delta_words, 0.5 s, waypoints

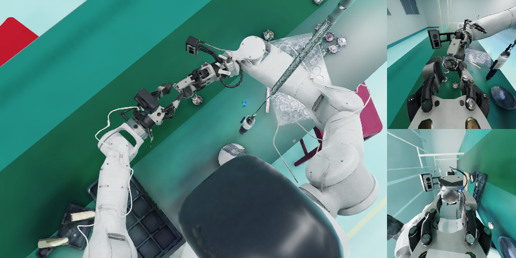R -41 1085 317, -90 0 -44, 0 100 0, 42. L -55 1086 307, 69 0 72, 72 0 -69, 34. Camera 1335, 0 98 17, 100 0 0

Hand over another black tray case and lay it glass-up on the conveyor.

R near 1 tipaway 0 close 42 L up 1 near 1 tipaway 0 open 31
